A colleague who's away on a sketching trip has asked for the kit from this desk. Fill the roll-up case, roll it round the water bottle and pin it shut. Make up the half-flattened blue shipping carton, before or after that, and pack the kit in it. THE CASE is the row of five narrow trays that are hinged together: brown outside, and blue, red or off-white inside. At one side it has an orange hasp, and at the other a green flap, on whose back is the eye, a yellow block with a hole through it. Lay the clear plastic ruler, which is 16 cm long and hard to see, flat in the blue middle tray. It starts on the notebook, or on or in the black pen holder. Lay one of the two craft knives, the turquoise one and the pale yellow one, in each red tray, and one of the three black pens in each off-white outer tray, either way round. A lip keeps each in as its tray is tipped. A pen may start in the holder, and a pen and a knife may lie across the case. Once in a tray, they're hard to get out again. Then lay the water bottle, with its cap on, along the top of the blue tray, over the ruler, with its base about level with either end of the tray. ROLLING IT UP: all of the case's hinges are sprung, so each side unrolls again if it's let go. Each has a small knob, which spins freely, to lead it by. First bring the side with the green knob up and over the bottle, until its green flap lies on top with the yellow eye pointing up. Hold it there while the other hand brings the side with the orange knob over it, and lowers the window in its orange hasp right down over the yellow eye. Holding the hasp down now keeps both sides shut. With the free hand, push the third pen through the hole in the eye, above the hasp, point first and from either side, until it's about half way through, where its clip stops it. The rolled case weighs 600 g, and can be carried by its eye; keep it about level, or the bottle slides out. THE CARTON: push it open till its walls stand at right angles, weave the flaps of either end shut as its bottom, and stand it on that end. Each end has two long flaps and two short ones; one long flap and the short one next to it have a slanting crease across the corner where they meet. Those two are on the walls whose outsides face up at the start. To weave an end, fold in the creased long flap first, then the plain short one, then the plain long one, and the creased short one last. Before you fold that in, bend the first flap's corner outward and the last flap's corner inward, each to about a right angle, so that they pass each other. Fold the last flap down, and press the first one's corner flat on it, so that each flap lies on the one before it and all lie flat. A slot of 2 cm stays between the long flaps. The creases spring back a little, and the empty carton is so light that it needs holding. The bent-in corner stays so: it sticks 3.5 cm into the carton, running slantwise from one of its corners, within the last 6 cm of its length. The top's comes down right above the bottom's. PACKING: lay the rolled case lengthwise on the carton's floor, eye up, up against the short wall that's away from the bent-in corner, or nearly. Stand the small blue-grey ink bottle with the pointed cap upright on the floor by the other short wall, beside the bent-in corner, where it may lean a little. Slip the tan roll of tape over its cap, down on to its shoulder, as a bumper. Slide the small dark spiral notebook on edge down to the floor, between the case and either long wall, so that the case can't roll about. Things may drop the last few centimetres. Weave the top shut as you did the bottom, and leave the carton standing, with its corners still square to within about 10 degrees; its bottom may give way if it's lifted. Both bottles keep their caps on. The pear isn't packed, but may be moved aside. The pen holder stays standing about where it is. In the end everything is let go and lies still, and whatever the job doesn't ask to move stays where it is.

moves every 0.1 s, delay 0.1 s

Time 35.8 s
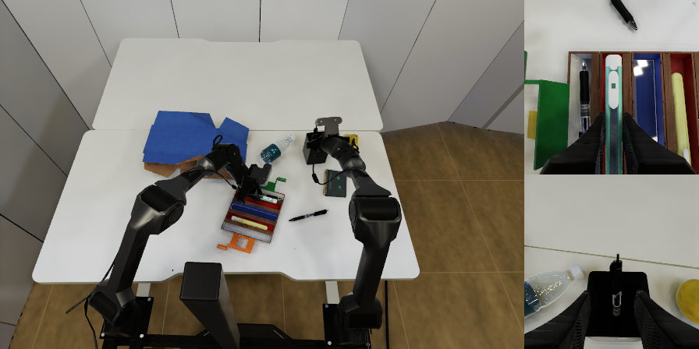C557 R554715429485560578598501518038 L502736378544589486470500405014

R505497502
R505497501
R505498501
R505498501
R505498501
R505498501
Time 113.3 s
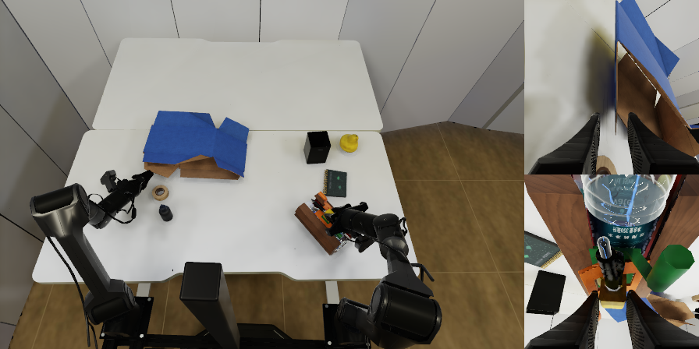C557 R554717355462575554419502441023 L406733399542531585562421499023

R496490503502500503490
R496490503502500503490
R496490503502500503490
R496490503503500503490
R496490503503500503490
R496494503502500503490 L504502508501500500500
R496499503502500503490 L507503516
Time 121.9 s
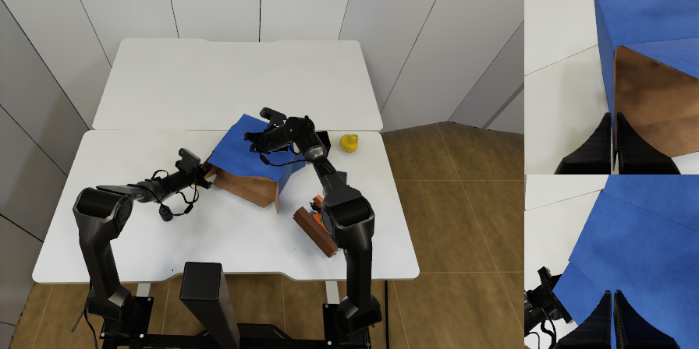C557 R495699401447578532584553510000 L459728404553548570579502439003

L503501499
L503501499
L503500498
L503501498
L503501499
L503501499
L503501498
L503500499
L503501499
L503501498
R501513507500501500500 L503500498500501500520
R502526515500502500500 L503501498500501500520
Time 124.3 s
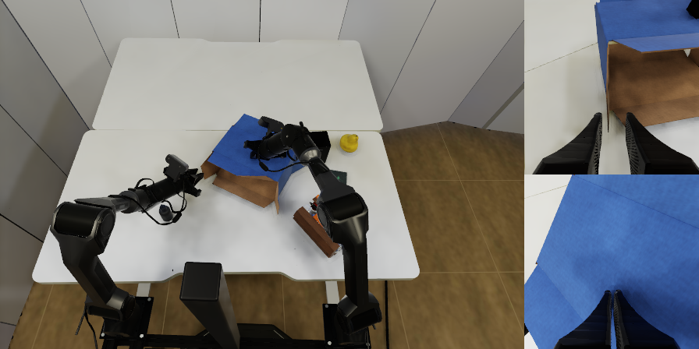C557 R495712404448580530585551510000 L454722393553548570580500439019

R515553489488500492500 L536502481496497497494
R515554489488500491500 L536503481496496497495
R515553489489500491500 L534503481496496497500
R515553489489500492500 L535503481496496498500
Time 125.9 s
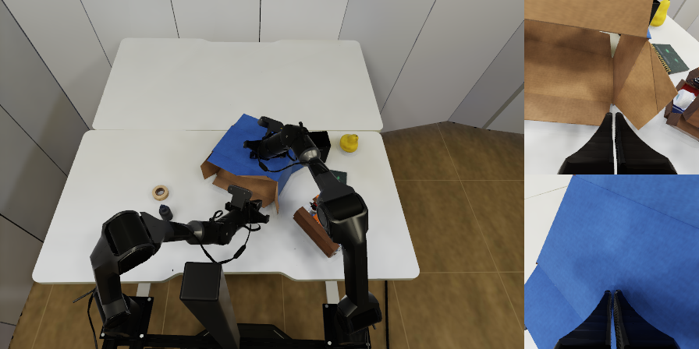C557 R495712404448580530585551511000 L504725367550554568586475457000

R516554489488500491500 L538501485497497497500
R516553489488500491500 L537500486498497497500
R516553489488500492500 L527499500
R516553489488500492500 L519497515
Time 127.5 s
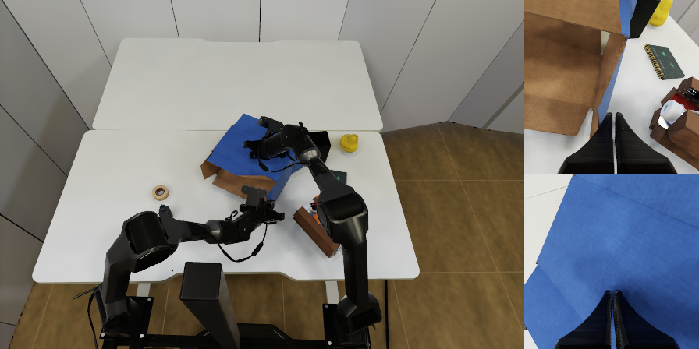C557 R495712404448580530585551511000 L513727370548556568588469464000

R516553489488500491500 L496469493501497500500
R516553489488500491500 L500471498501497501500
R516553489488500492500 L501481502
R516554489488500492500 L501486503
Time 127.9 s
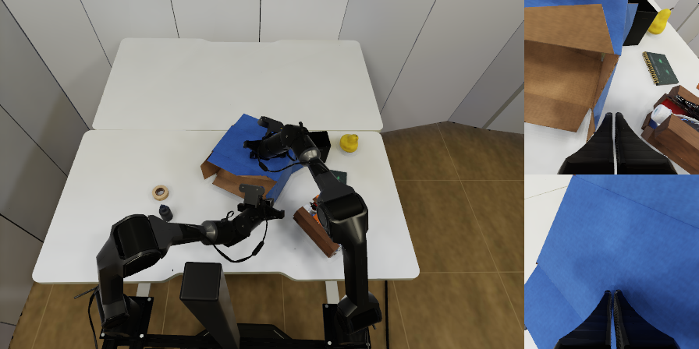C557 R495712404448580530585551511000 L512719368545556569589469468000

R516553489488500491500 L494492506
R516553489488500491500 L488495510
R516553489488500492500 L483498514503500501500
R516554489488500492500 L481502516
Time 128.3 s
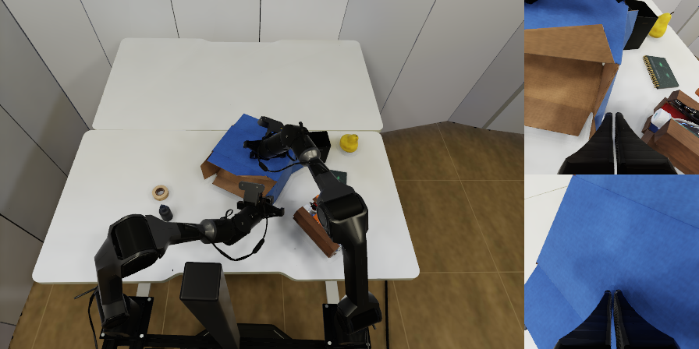C557 R495712404448580530585551511000 L510718369544556570590469468000

R516553489488500491500 L486506516
R516553489488500491500 L491510516500502500500
R516553489488500492500 L497514515
R516554489488500492500 L503519512499504501500
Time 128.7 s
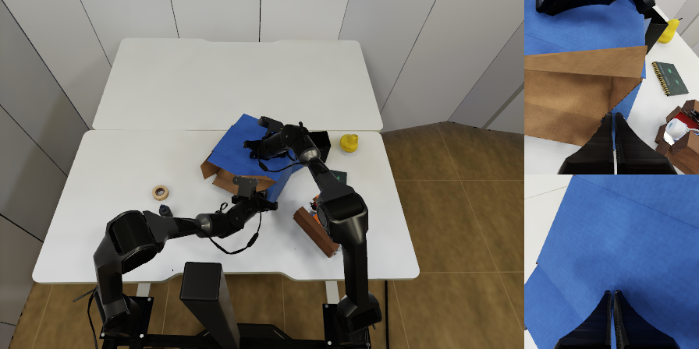C557 R495712404448580530585551511000 L507720375544555571590469468000

R516553489488500491500 L504514507499503502500
R516553489488500491500 L503507503500503501500
R515553489488500492500 L502503502
R516554489488500492500 L501501501
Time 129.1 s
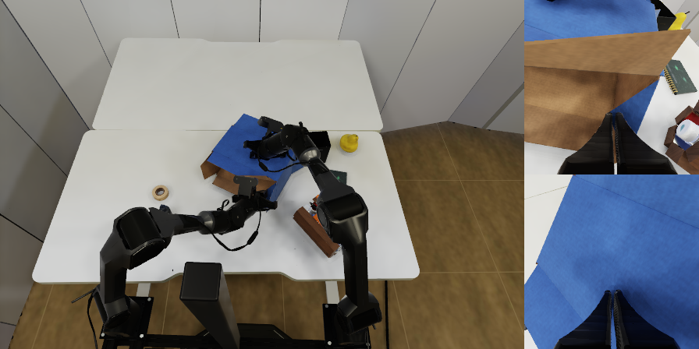C557 R495712404448580530585551511000 L507724377545556570589469467000

R516553489488500491500 L496490492504501498500
R516553489488500491500 L490479483507500494500
R516553489488500492500 L487472478510499492500
R516554489488500492500 L487464477512499491500
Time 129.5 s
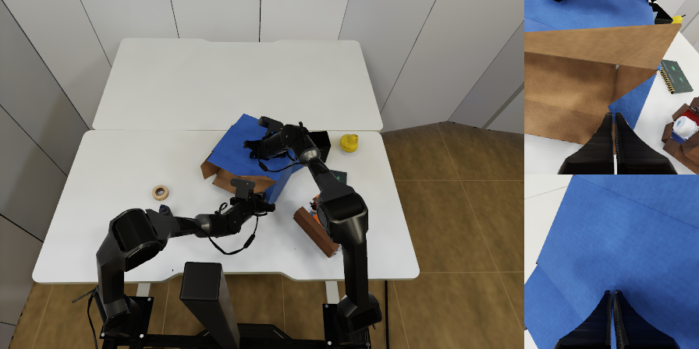C557 R495712404448580530585551511000 L505722374546553571589467467000

R516553489488500491500 L487461476513498490500
R516553489488500491500 L487463477513498490500
R516553489488500492500 L493467491513498490500
R516554489488500492500 L499471505514498489500
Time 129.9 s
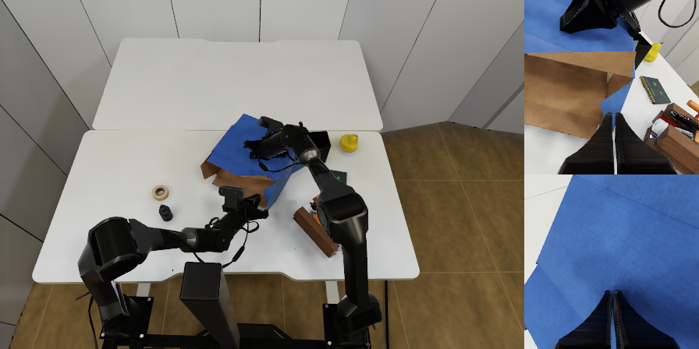C557 R495712404448580530585551511000 L501711366549539578586461466000

R516553489488500491500 L508478521513499490500
R516553489488500491500 L514486531511499492500
R516553489488500492500 L512493526507500496500
R516554489488500492500 L507494516505500498500
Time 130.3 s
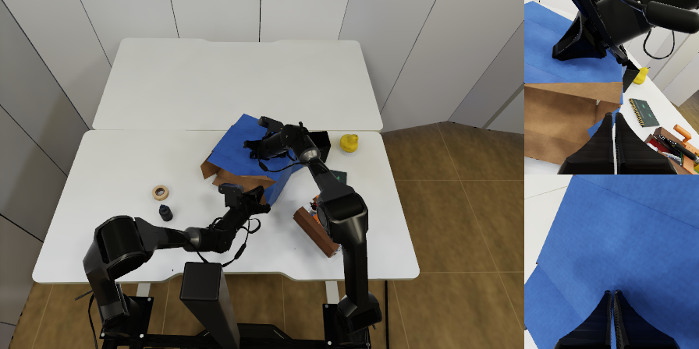C557 R495712404448580530585551511000 L503706372551525582582456463000

R516553489488500491500 L502495507503500499500
R516553489488500491500 L501491513503500499500
R516553489488500492500 L499487523503499499500
R516554489488500492500 L499494529
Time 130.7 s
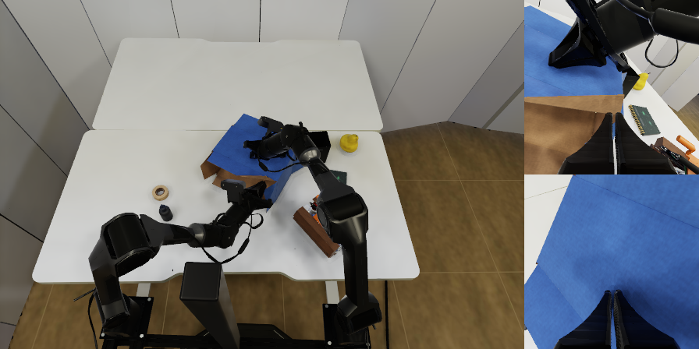C557 R495712404448580530585551511000 L505705376550522583581455463000

R516553489488500491500 L499503531500501501500
R516553489488500491500 L499505521
R516553489488500492500 L499505511
R516554489488500492500 L499502505
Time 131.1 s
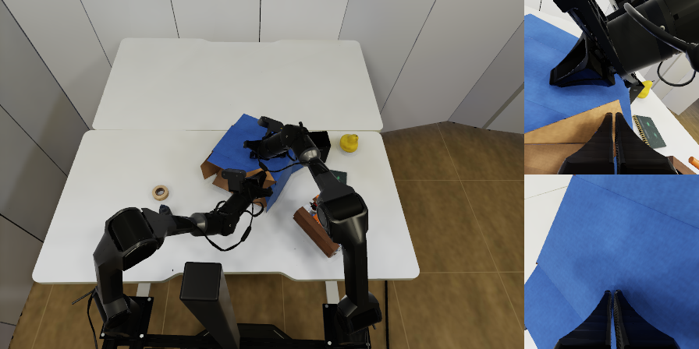C557 R495712404448580530585551511000 L505705383550522584581455463000

R516553489488500491500 L499502504
R516553489488500491500 L490500492498498503500
R516553489488500492500 L480498480496497505500
R516554489488500492500 L473496473495496506500
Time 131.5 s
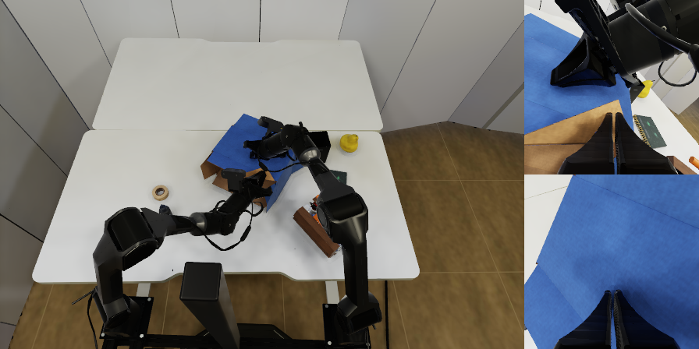C557 R495712404448580530585551511000 L503705383549523584582455464000

R516554489488500491500 L468493482494495507500
R516553489488500491500 L464490496493495507500
R516553489488500492500 L464490504493495507500
R516553489488500492500 L463491512494495507500
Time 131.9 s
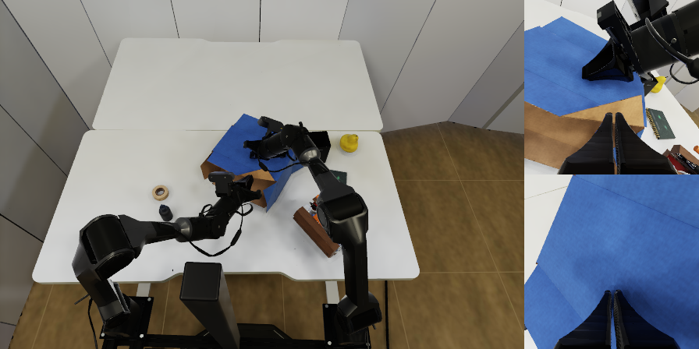C557 R495712404448580530585551511000 L493702378542532585586457473000

R516553489488500491500 L465493515494496507500
R516553489488500491500 L470494515495497506500
R516553489488500492500 L476492514496498505500
R516554489488500492500 L486492509498499503500
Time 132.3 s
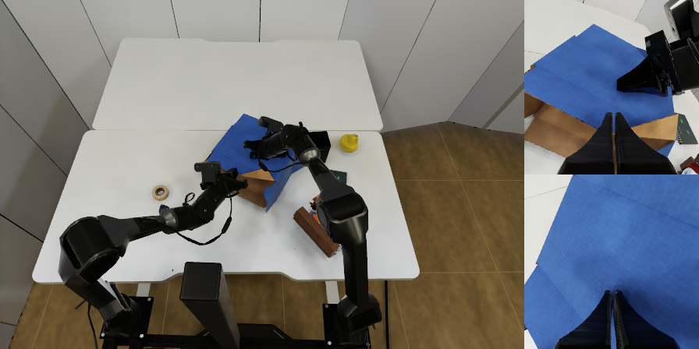C557 R495712404448580530585551511000 L482701384534541585591462482000

R516553489488500491500 L494497509
R516553489488500491500 L499501509500500502500
R516553489488500492500 L500504510
R516554489488500492500 L500506510
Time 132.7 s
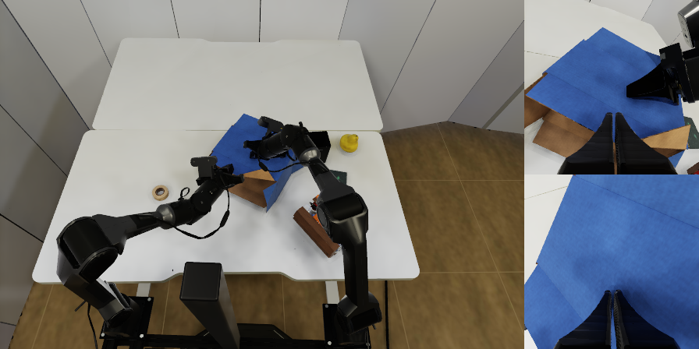C557 R495712404448580530585551511000 L480700386532543584591463485000

R516553489488500491500 L500506509
R516553489488500491500 L501505508500501502500
R516553489488500492500 L501504508
R516554489488500492500 L501504508
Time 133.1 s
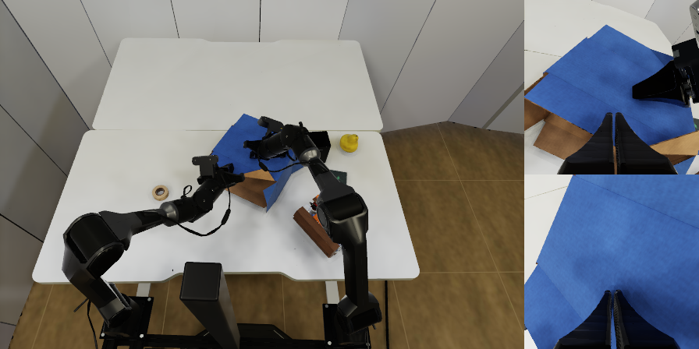C557 R495712404448580530585551511000 L480703389531544584592464486000

R516553489488500491500 L500503506
R516553489488500491500 L501500504
R516553489488500492500 L501498502
R516553489488500492500 L501498502
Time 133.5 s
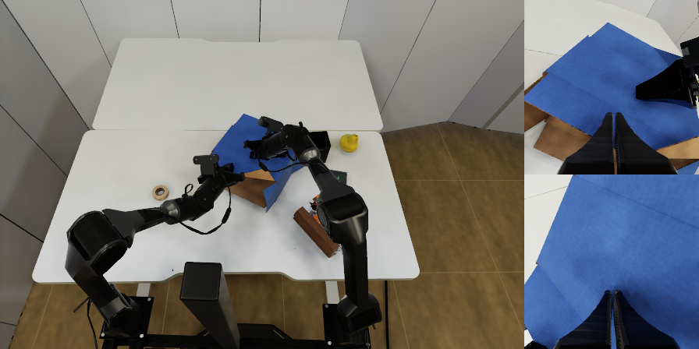C557 R495712404448580530585551511000 L479704390530545584592464486000

R516553489488500491500 L501498502
R516553489488500491500 L501498502
R516553489488500492500 L500498502
R516554489488500492500 L500498502
R516553489488500491500 L501499502
R516553489488500491500 L501499502
R516553489488500492500 L501499502
R516554489488500492500 L501498502
R516554489488500491500 L501498501
R516553489488500491500 L501498502
R516553489488500492500 L500498502
R516553489488500492500 L500498502
R516553489488500491500 L501498501
R516554489488500491500 L501498501
R516553489488500492500 L500498501
R516553489488500492500 L500498502
R516554489488500491500 L500498502
R516553489488500491500 L500498501
R516553489488500492500 L500498501
R516553489488500492500 L501498501
R516554489488500491500 L501498502
R516553489488500491500 L500498502
R516553489488500492500 L500498502
R516553489488500492500 L500498501
R516553489488500491500 L499498502500500501500
R516553489488500491500 L499498503
R516553489488500492500 L498511498499501501500
R516554489488500492500 L496525493497501501500
R516554489488500491500 L496537492497502502500
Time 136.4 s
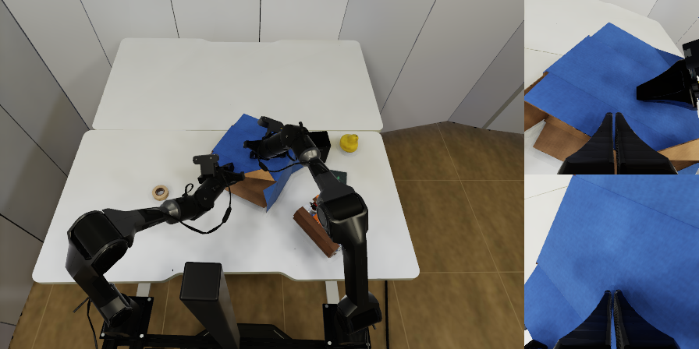C557 R495712404448580530585551511000 L479706390530546584592463487000

R516553489488500491500 L495543493498501503500
R516553489488500492500 L500540504501501502500
R516553489488500492500 L504536515503500501500
R516553489488500491500 L509524526504500501500
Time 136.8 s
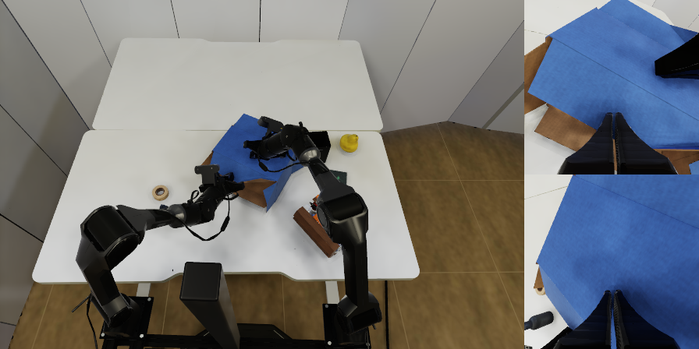C557 R495712404448580530585551511000 L479718389530547583592464487000

R516553489488500491500 L512512534506500500500
R516553489488500492500 L508503526505501500500
R516554489488500492500 L503497515504500500500
R516553489488500491500 L493497494503502499500
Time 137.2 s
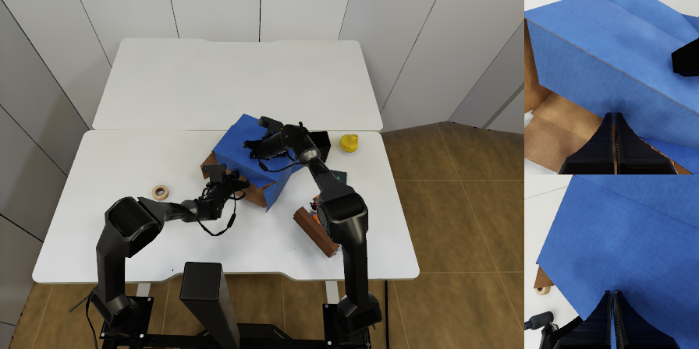C557 R495712404448580530585551511000 L483724396530545584592464486000

R516553489488500491500 L486499479502504498500
R516553489488500492500 L482501469501505497500
R516554489488500491500 L474500473501507497500
R516554489488500491500 L467499481502507496500
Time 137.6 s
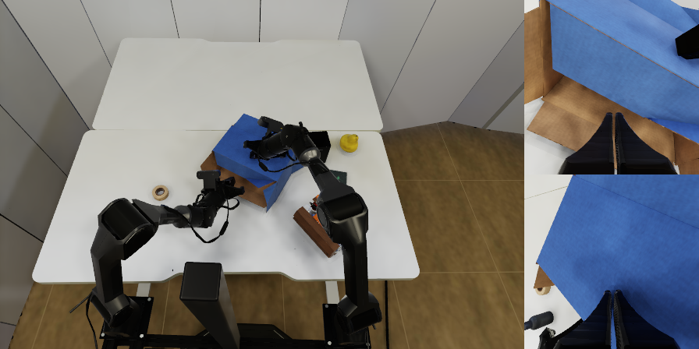C557 R495712404448580530585551511000 L478726389534546582591462483000

R516553489488500492500 L466499488503507496500
R516553489488500492500 L465499495503507496500
R516553489488500491500 L463498500503507496500
R516553489488500491500 L462498503503508495500
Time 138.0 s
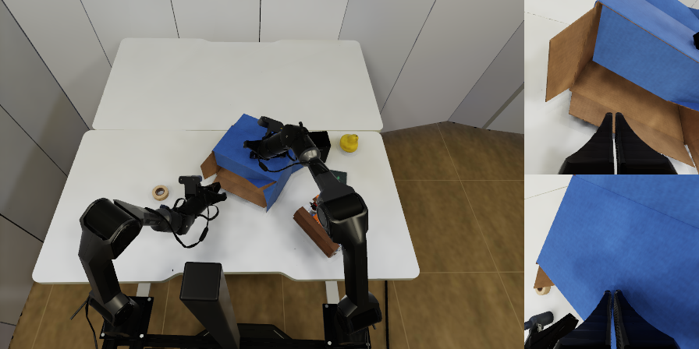C557 R495712404448580530585551511000 L466727386540544580588459478000

R516553489488500492500 L462499503503508495500
R516554489488500492500 L462500503503509495500
R516553489488500491500 L463502502502509496500
R516553489488500491500 L463504504501509496500
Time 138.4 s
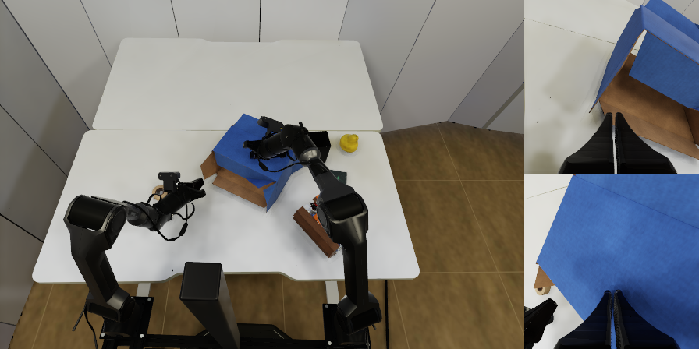C557 R495712404448580530585551511000 L452727390548539579584454472000

R516553489488500492500 L464505506500510495500
R516554489488500492500 L471503508501509496500
R516553489488500491500 L496499515502508496500
R516553489488500491500 L518498522502506497500
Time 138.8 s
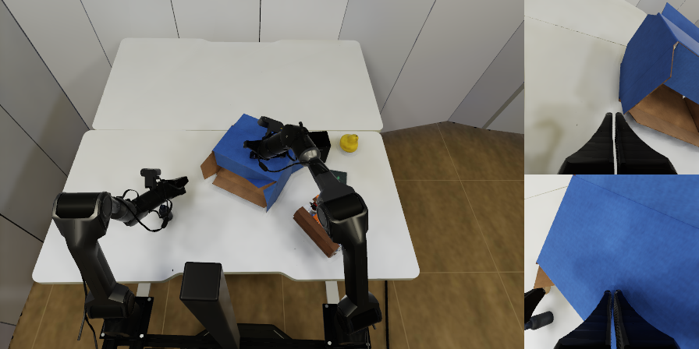C557 R495712404448580530585551511000 L440729393555538575580450466000

R516553489488500492500 L522497519502504498500
R516554489488500492500 L525498520501504498500
R516553489488500491500 L525499524500503498500
R516553489488500491500 L520500520
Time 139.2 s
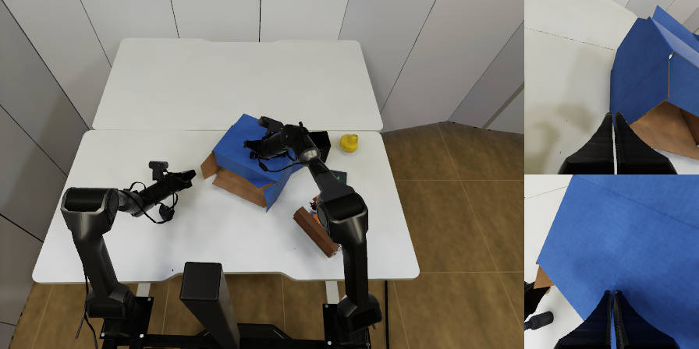C557 R495712404448580530585551511000 L447728400560534572576449461000

R516553489488500492500 L512501511
R516554489488500492500 L504502503
R516553489488500491500 L511501493499501501500
R516553489488500491500 L521500486500502501500
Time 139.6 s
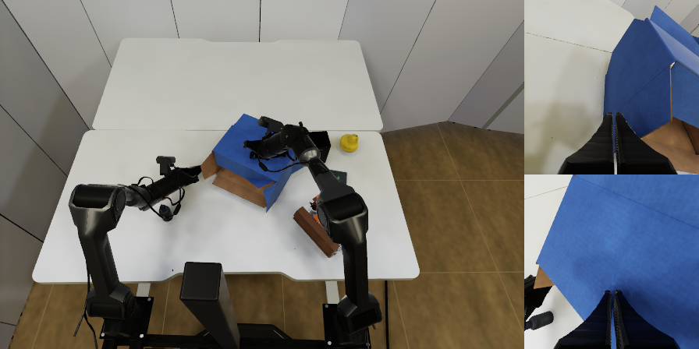C557 R495712404448580530585551511000 L451728403561534572575448460000

R516553489488500492500 L530499482
R516554489488500492500 L533497483
R516553489488500491500 L534495492502501501500
R516553489488500491500 L535495500502500500500
